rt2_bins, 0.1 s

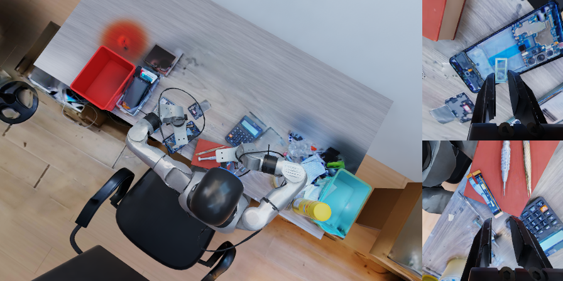R 173 11 99, -12 16 -98, 81 59 0, 21. L 164 255 35, -14 -12 -98, -66 76 0, 13. Camera 40 35 1218, 13 8 -99, 52 -86 0

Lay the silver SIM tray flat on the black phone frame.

0 128 128 128 128 128 128 190 128 127 127 128 127 127 255
